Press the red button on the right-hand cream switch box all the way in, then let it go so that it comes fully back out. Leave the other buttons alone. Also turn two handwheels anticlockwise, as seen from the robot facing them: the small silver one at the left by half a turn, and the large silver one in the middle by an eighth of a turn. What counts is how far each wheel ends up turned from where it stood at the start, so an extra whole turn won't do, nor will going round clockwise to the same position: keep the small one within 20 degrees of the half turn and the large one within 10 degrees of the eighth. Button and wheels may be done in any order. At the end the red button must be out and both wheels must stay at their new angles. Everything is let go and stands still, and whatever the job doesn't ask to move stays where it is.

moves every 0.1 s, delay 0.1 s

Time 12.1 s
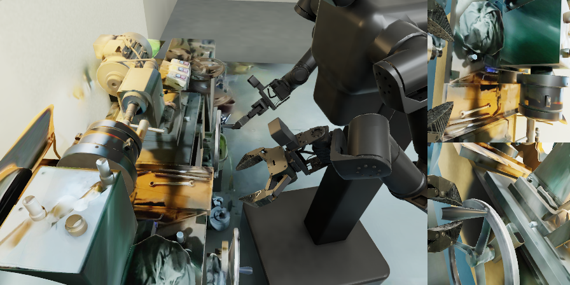C543 R523700485425551459501564577026e624608548 L516651369420560497494498600095e638636368

R499500500500500500493
R499500500500500500493
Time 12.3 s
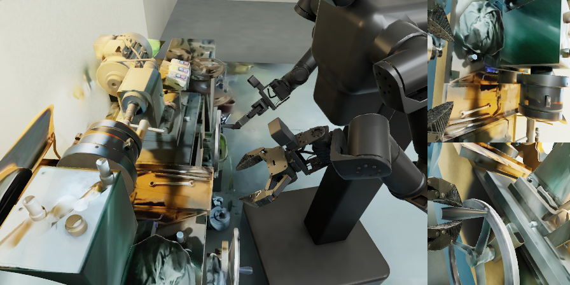C543 R523700485425551459501564577024e624608548 L516651369420560497494498600095e638636368

R499500500500500500493
R499501497501500500490
R499502493503500500490
R499504488506501499490
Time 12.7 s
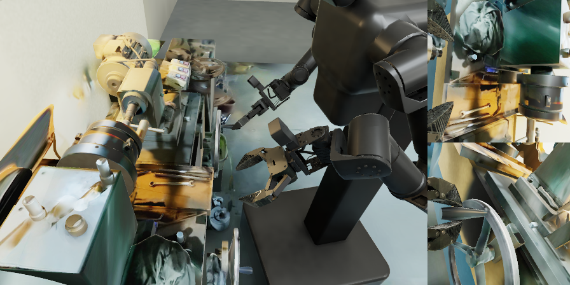C543 R523700485425552459501563578024e624608548 L516651369420560497494498600095e638636368

R499506485508501499490
R498509481511500499490
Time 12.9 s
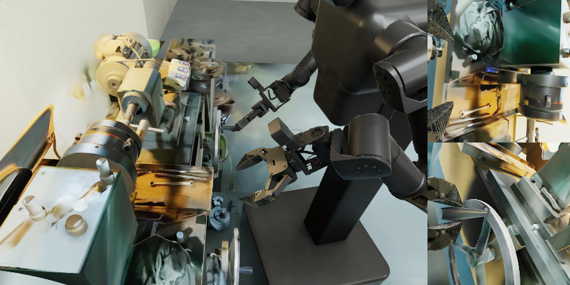C543 R523701483425554463502558581024e624610546 L516651369420560497494498600095e638636368

R498511478513500499490
R498515476514500499490
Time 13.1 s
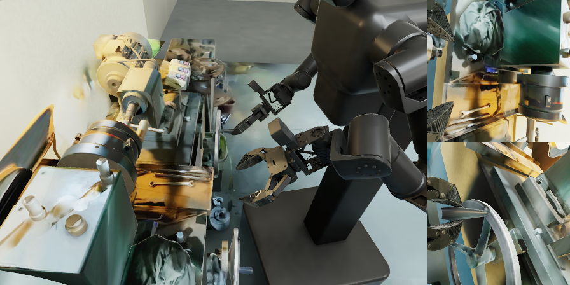C543 R523703479425557468502551586024e624613543 L516651369420560497494498600095e638636368

R498517475515500499490
R498520476516500499490
